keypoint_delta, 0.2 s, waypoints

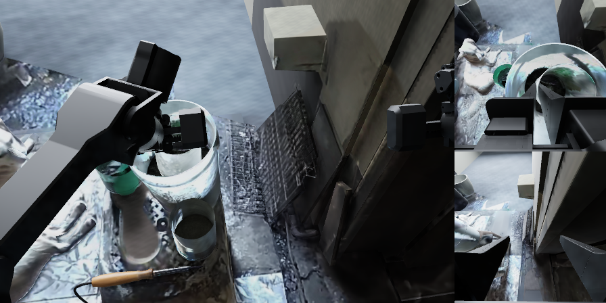R 308 424 387, -11 67 73, 99 2 14, 86. L -132 486 397, -8 82 57, 99 0 14, 2. Camera 700, 0 80 60, 100 0 0

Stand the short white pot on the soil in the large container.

R500500500 L499503500496501499505501501
